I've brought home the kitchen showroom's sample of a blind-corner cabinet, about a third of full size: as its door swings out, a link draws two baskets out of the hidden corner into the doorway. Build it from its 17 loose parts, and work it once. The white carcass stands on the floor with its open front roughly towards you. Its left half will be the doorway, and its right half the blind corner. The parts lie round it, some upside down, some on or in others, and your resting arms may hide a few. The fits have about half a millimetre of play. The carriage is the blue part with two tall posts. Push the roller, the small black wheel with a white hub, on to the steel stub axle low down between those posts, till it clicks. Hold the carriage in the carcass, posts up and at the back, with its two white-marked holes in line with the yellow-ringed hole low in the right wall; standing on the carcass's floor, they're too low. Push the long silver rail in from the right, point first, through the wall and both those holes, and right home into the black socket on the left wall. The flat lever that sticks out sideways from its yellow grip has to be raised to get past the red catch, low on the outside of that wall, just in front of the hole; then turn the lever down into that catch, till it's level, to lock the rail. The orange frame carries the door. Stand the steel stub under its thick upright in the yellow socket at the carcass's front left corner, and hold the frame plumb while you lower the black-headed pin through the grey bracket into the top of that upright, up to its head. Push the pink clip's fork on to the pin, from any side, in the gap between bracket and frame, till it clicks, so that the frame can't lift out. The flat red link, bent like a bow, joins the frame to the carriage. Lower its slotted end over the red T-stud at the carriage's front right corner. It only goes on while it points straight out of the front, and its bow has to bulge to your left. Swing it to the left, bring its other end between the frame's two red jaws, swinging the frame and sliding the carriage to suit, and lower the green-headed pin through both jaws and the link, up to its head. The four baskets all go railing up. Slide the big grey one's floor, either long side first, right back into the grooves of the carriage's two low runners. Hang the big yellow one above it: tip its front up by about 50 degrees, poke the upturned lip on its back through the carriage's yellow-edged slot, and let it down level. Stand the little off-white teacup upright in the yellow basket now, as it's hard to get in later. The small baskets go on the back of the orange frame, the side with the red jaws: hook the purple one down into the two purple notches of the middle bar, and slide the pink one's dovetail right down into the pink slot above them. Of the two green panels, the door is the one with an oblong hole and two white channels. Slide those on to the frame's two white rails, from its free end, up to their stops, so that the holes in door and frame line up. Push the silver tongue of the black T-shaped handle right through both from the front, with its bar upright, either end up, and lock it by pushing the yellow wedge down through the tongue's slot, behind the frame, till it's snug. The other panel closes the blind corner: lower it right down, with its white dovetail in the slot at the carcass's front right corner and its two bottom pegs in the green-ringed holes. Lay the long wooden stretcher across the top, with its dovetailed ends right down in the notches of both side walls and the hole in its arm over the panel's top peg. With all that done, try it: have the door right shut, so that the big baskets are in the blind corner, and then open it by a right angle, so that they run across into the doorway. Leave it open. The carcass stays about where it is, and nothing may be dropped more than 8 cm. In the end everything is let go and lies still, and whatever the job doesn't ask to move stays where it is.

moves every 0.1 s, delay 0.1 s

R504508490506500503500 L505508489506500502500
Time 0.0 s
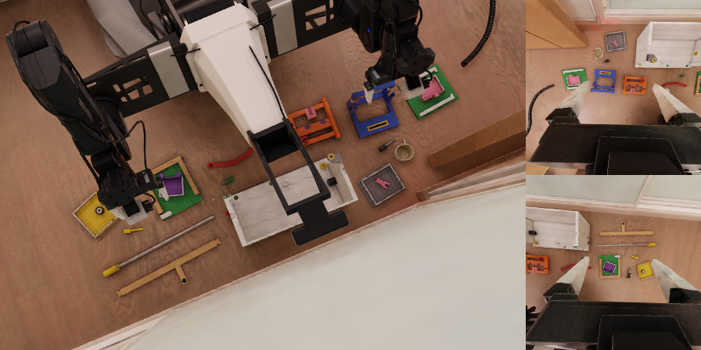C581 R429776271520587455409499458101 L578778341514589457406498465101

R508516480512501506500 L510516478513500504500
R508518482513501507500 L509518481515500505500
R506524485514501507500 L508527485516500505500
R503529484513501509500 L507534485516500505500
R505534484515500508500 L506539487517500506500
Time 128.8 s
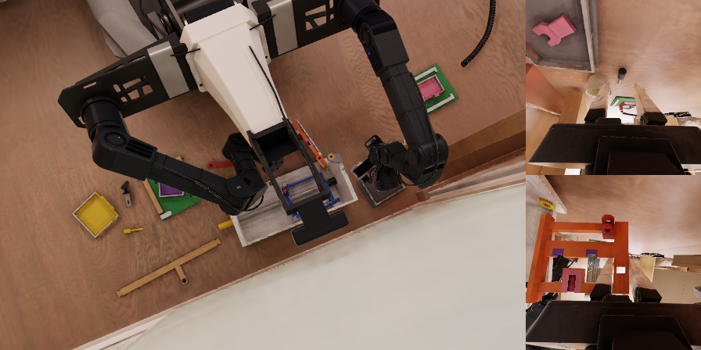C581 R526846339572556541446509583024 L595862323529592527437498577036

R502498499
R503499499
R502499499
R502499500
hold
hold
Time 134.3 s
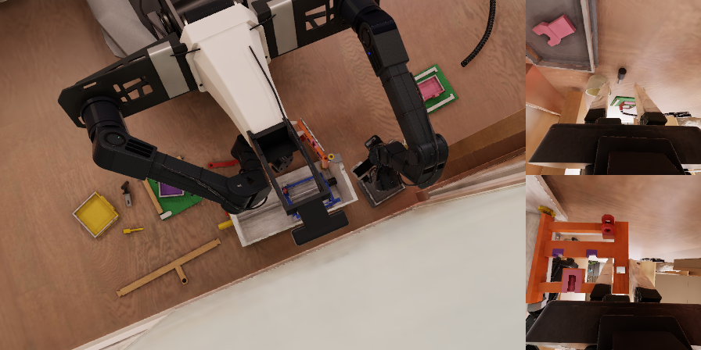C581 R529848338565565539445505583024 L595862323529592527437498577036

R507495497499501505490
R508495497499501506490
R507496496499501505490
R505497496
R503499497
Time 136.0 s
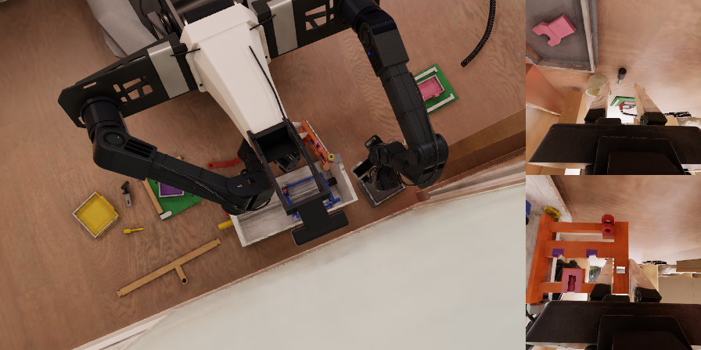C581 R531847337563568538446503584024 L595862323529592527437498577036

R490506503501498493490
R491505504501498493490
R493501502500499495490
R492499501500499497490
R494497501
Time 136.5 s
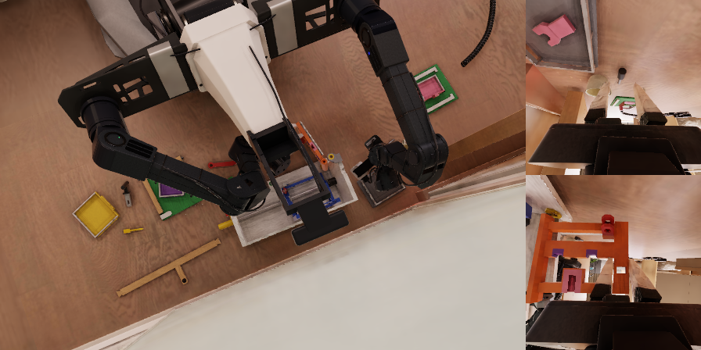C581 R529849336569561539447507584024 L595862323529592527437498577036

R497498501
R498499502
R499499502
hold
hold
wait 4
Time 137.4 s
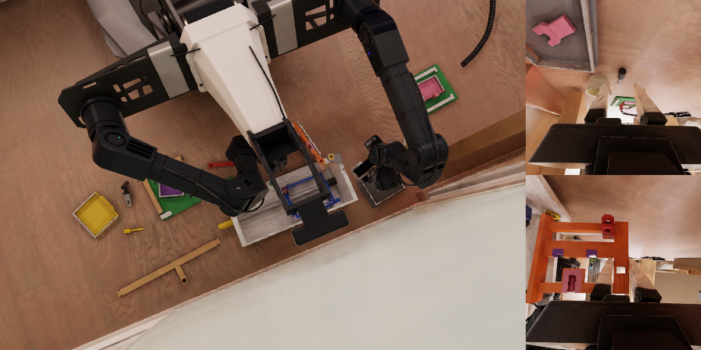C581 R527849337569560540446507584024 L595862323529592527437498577036

R501498501
R501497503
R501496504
R502496504500500499490
R502498503
R501499501
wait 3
R502499502
R502499502
R501500502
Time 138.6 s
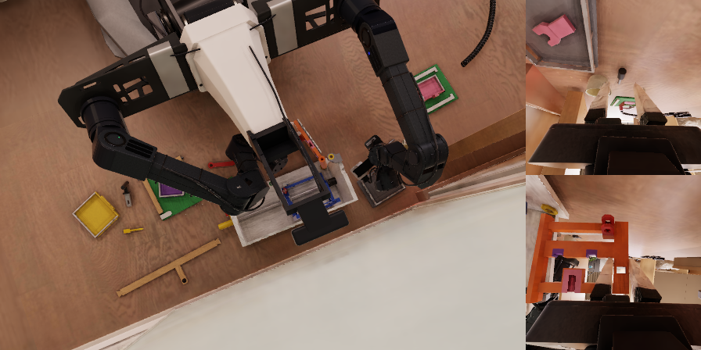C581 R527848338570560540446508584024 L595862323529592527437498577036

hold
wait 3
R498501500
R497501500501499500490
R497504500
R498507499
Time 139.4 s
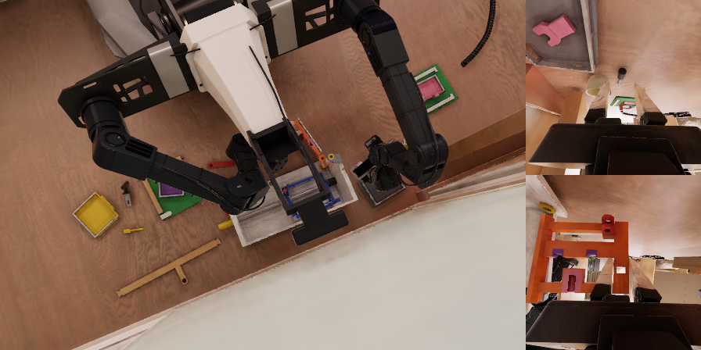C581 R527848339569559541445507583024 L595862323529592527437498577036

R499507499
R499507500
R499507500
R498506500
R500500500
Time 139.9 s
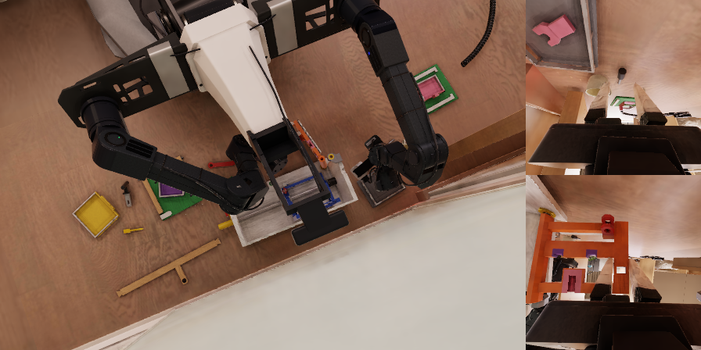C581 R527850338570559541445508583024 L595862323529592527437498577036

R500500500
hold
R498502500
R498500498
R497499497501501500490
R497499497
R498500497
R499500498
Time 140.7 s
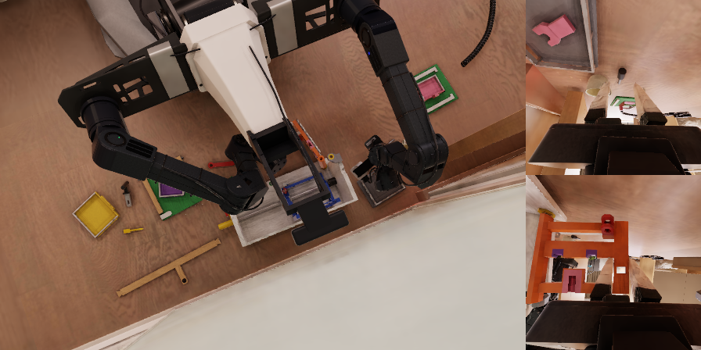C581 R527849338570559541445507583024 L595862323529592527437498577036

R499500498
R500500498
R500501498
R500501498
R499501498
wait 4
R499500500501499501490
R499500501
R500500502
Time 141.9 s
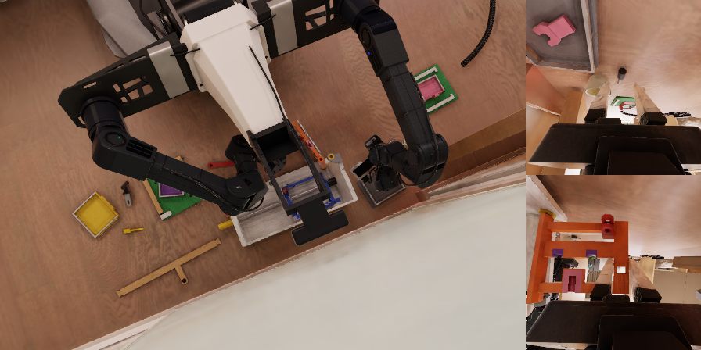C581 R527849338570559541445506583024 L595862323529592527437498577036

R501501503
R501501503
R501501501
R502501499
R501501499
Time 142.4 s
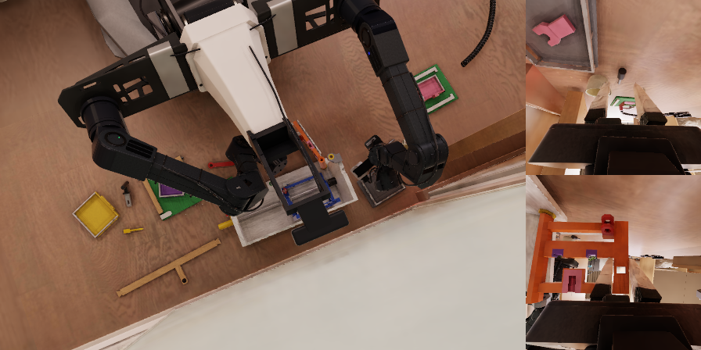C581 R527849338570559542445506583024 L595862323529592527437498577036

R499501499
R499500498
R499500498499500499490
R498500500
R497500502
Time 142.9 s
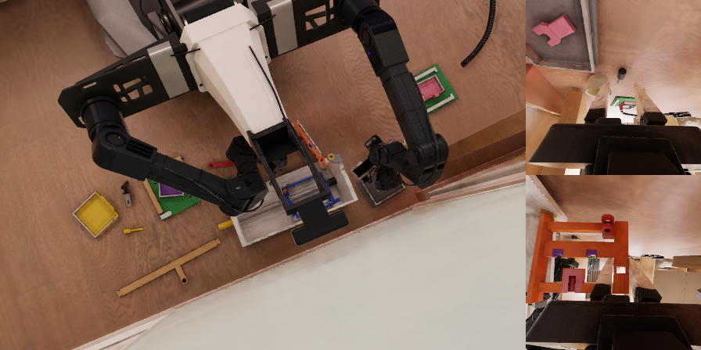C581 R527849337570558541445506584024 L595862323529592527437498577036

R498501503
R499502503
R500502502
R500503502
R500504502
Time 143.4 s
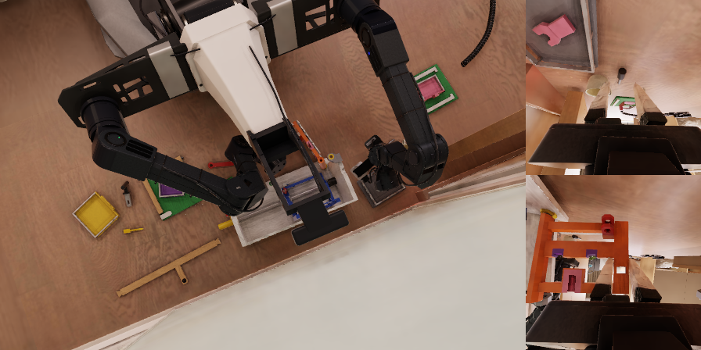C581 R527849338570558541446507584024 L595862323529592527437498577036

R500504502
R499503502
R499503502
R499503502
R499502502
R500501503
R500501503
R499501502
R500500500
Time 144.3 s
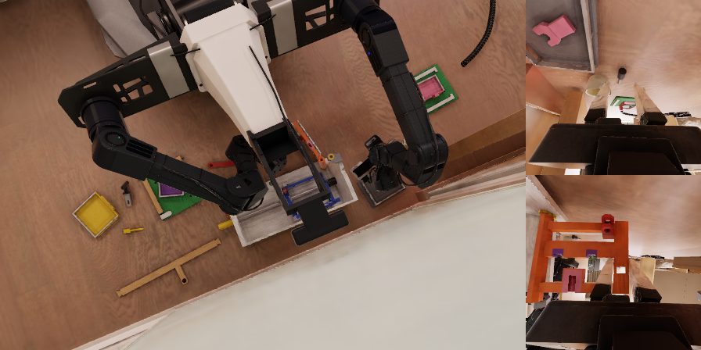C581 R527850338570558541445507584024 L595862323529592527437498577036

R500500500
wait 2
R502497500500500502490
R504495501500500504490
R503496501500500505490
R504496500500500506490
R505495500500500507490
R505495501500501505490
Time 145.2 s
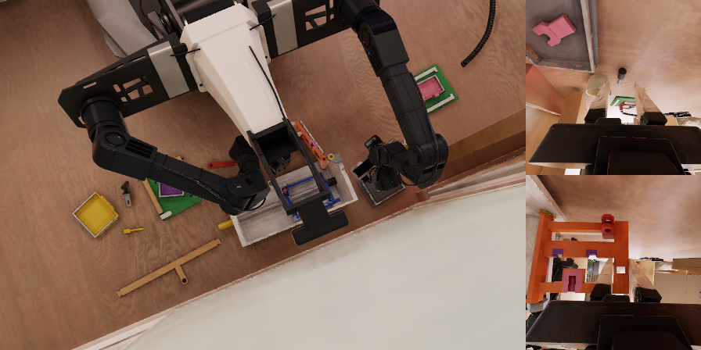C581 R528849338566563541445505583024 L595862323529592527437498577036

R505496500500501506490
R505496500499500508490
R505495500500500507490
R503497500500500503490
hold
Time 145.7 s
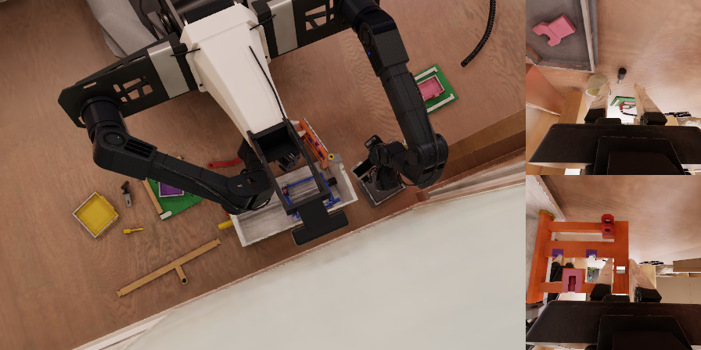C581 R530848338559570540444500583024 L595862323529592527437498577036

hold
hold
L503509503502501501500
L505515505503501501500
L506518506504501501500
L506516507504500501500
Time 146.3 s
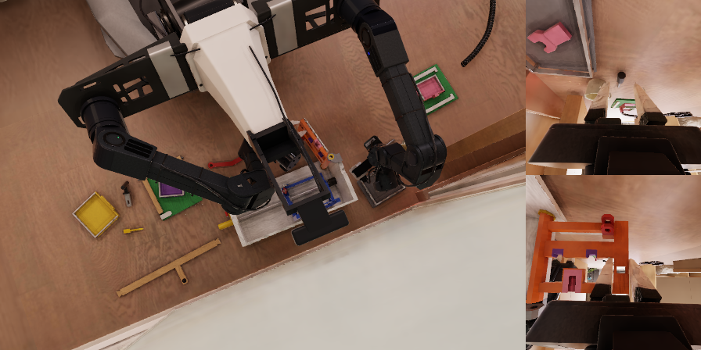C581 R530848338559570540445500583024 L595865324528592528438495578036

L505513506503500501500
L504509504
L504508504
L504507503
L505507503
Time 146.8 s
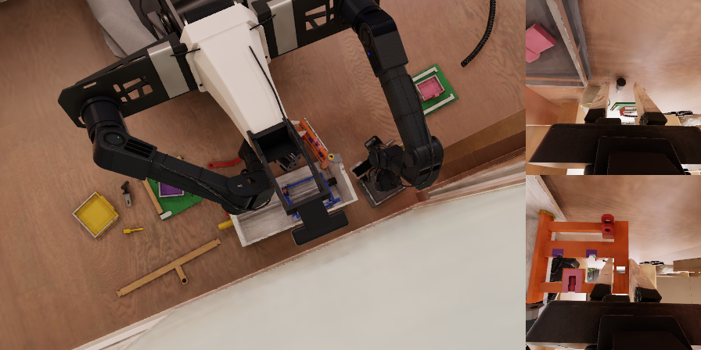C581 R530848338559570540445499583024 L596870325527591531438492578036

L505508502
L505508502
L504505502
L503503501
L503501500
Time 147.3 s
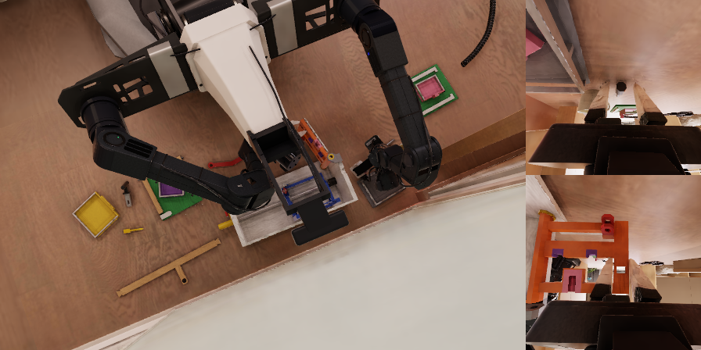C581 R530848338559570540445499583024 L597873326527591532438491578036

L503501499500500499471
L503501500500500499471
L502501500500500500483
L502500501500500500491
L502500500500500499491
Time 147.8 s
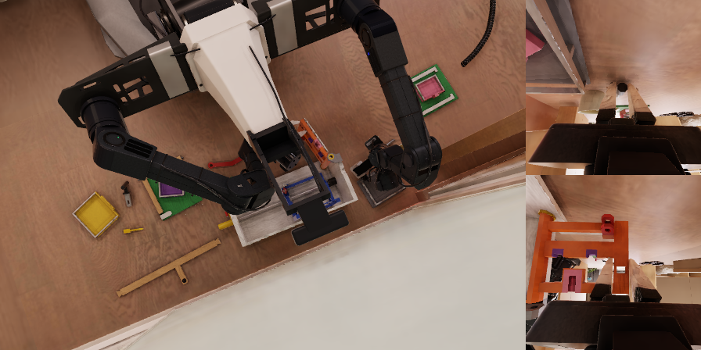C581 R530848338559570540445499583024 L597873326527591532438492578016

L501500500500500500491
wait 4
L499484500
L498468501
L491455504497499507490
L486451503493499513490
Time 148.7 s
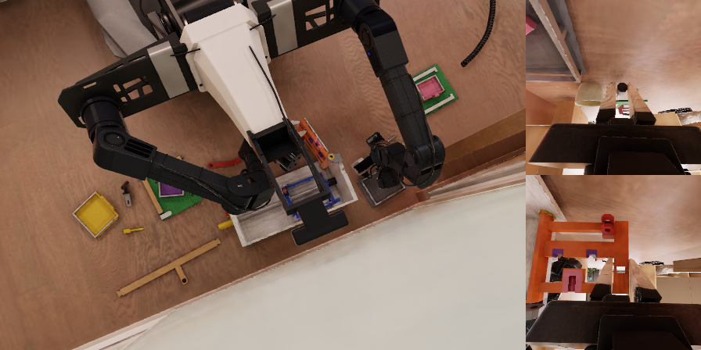C581 R530848338559570540445499583024 L596867328525591532438489578016

L487453501491500515490
L490458496490500515490
L490462491489500515490
L489463491489500514490
L486464490488501514490
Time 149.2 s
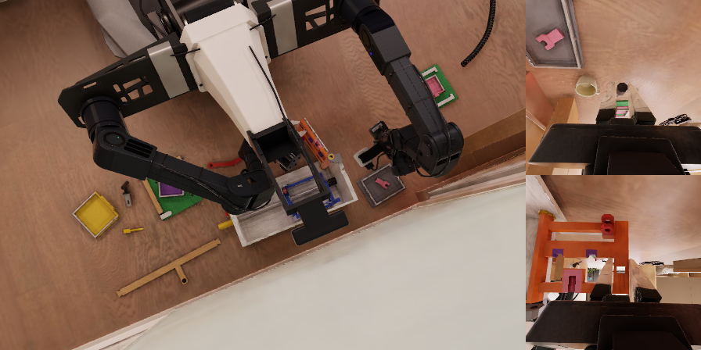C581 R530848338559570540445499583024 L588849328497598518442483580016

L482465490488501514490
L479466490488501514490
L477466490488501514490
L476466491487502514490
L476466491487502513490
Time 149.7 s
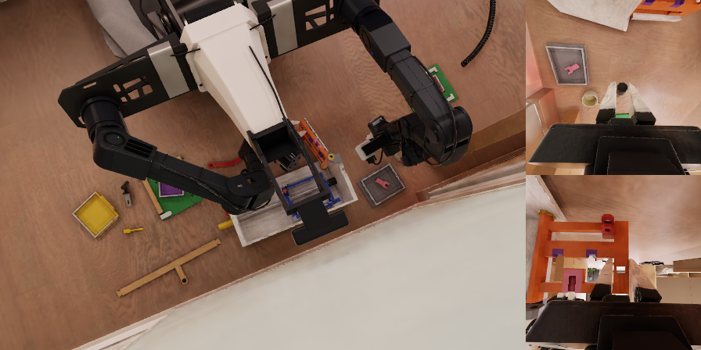C581 R530848338559570540445499583024 L577834324471596499449485584016

L475466492488501513490
L475466491488501514490
L474466492487502515490
L475467492487502514490
L476468493488502514490
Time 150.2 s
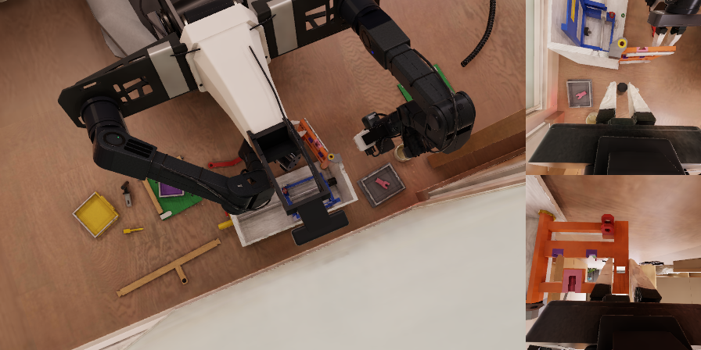C581 R530848338559570540445499583024 L565819319447583481454491588016

L475468492488502515490
L475473491488502515490
L475478490488503515490
L480491491492503512490
L487502494495502508490
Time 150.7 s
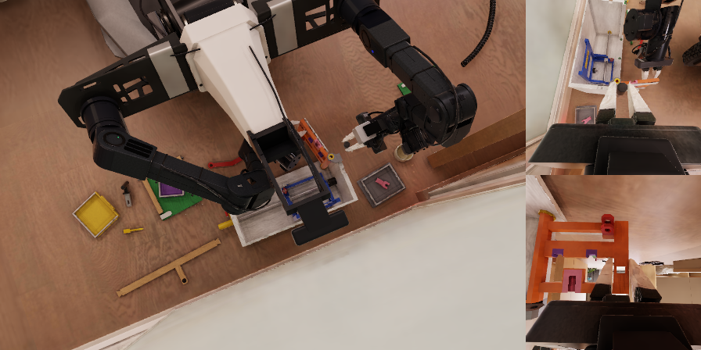C581 R530848338559570540445499583024 L553806314427561468459499591016

L490507496497502506490
L492507496498502505490
L493505496499501504490
L494504496498501504490
L493504497498501504490
